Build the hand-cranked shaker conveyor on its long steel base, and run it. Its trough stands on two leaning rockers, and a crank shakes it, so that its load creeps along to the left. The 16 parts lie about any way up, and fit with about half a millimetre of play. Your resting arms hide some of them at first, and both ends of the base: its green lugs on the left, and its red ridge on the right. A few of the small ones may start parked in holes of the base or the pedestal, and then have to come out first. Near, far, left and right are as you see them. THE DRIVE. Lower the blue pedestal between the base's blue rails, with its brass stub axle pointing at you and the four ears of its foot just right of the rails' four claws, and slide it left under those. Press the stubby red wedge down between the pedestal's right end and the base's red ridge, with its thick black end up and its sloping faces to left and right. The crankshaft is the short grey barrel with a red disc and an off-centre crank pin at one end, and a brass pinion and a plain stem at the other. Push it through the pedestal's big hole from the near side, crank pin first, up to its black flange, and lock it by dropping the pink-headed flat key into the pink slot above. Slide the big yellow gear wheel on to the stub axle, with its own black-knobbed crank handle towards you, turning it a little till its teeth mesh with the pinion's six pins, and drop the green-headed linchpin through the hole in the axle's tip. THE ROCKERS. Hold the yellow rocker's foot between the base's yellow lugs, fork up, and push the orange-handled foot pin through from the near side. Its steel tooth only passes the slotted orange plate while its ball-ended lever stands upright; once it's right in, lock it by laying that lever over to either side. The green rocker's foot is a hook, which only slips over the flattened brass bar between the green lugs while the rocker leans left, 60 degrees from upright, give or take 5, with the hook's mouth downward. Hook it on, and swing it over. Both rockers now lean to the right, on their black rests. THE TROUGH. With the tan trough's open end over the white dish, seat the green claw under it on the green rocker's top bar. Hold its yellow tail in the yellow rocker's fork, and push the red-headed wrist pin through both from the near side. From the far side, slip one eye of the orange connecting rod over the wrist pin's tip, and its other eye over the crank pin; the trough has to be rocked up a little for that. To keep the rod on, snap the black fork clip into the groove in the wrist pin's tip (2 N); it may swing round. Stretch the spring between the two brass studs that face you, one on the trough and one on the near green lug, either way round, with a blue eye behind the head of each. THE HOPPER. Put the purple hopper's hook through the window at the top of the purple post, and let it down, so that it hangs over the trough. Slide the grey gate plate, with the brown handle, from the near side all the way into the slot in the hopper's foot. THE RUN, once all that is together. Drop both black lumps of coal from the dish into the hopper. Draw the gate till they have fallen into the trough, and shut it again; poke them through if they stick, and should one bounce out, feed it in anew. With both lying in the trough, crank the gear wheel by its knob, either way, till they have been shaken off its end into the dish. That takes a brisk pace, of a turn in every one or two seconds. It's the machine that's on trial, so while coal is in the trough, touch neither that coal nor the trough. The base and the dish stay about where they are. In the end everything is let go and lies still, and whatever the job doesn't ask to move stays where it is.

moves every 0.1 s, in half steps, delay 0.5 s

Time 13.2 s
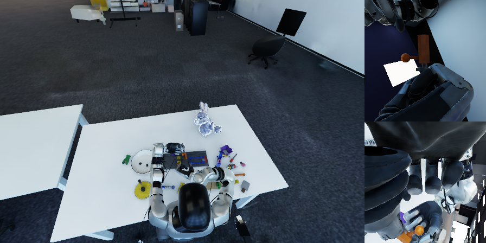C548 R507706352513523596585448501034e562699330 L507702376589464474545573551007e468698332

R504494509500506504500
R502494508500504504500
R502494505
R501498503
hold
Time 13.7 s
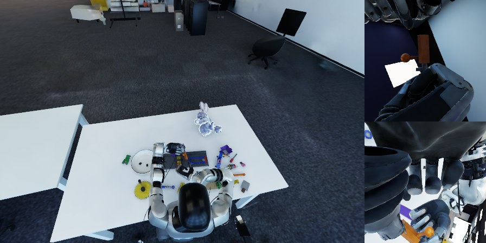C548 R508707353515520597584446498034e562701330 L507702376589463473545573551007e469698332

hold
hold
hold
R498504515496500503500
R499508527495500504500
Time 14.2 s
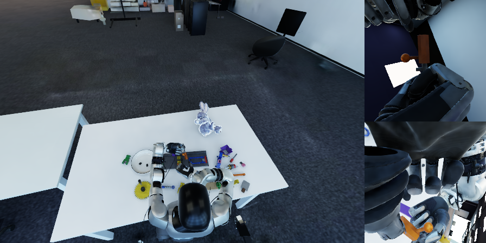C548 R508706354517521596585448497034e562701330 L507702376589464473545573551007e468698332

R501508530495502504500
R503504527
R504502523
R503502520
R503502515
R504502514
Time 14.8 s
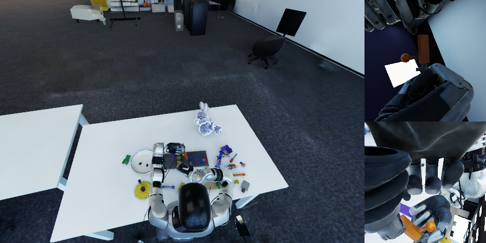C548 R508708357516524596587450498034e562703330 L507702376589464473545573551007e468698332

R503504515
R505502516
R505500512
R504500505
R504500502
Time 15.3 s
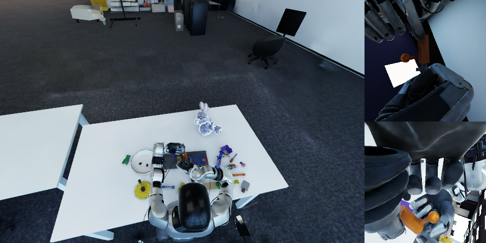C548 R508708361516525596587450498034e562704329 L507702376589464473545573551007e468698332

R504500502
R504500502501500498468
R504500502501500498468
R500500500500500500488
R501500498500500500488
